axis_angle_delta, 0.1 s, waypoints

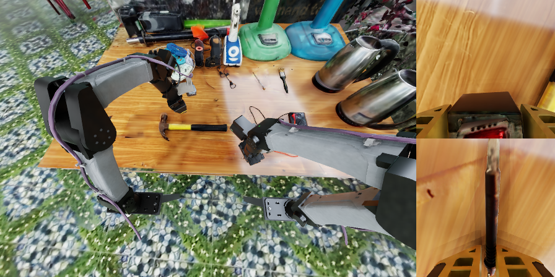R 208 -163 17, 2 -13 -99, -92 -38 3, 7. L 435 153 82, 13 -27 -95, -92 -39 -1, 55. Camera 54 2 572, 39 4 -92, 4 -100 -2

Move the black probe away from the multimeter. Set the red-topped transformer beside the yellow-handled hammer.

right position: -0.1 0.1 -0.3; rotation: 0.67 -0.04 -0.74 1.3; gripper: 0.2
left position: 0.9 -7.6 0.5; rotation: -0.12 0.08 -0.99 19.7; gripper: 4.0
